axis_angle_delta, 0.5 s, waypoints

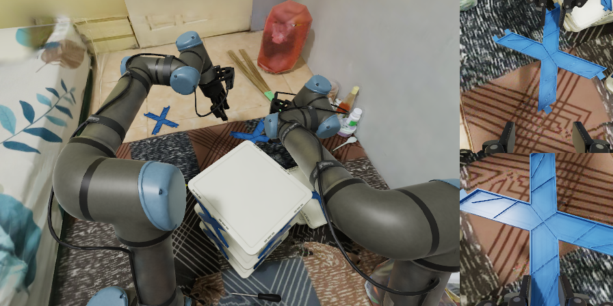R 681 -79 168, 1 38 -93, 100 -2 0, 29. L 690 115 271, 2 -37 -93, -100 -8 1, 59. Camera 28 -15 943, 57 10 -81, 17 -99 0

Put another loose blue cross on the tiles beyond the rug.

right position: 0.0 2.0 0.5; rotation: 0.01 0.02 1.00 0.9; gripper: 0.0
left position: -1.0 -3.8 -3.7; rotation: 0.00 0.01 -1.00 4.6; gripper: 5.9
